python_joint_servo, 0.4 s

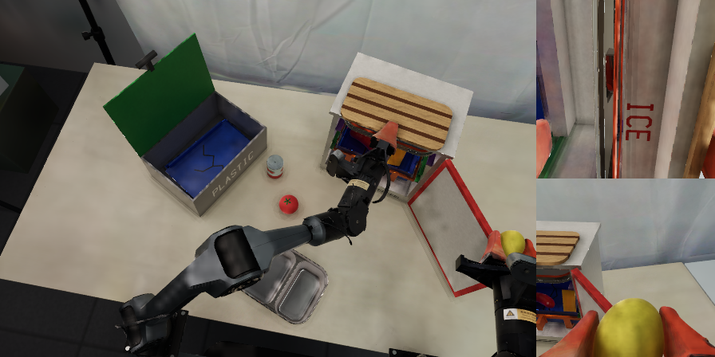R joints -7 32 -43 9 34 -9, 217 -327 358, 94 -16 -29, -16 -99 2, 41. L joints -58 133 -101 -59 -43 -42, 463 -149 228, 94 -33 -1, 1 1 100, 94. Camera -19 33 970, 42 7 -90, 17 -99 0
right.servo_j([-0.125, 0.554, -0.753, 0.157, 0.600, -0.163])
right.gripper.move(0.041)
left.servo_j([-1.006, 2.313, -1.754, -1.037, -0.755, -0.728])
left.gripper.move(0.094)

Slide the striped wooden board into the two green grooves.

right.gripper.move(0.036)
left.servo_j([-1.028, 2.123, -1.525, -0.983, -0.706, -0.787])
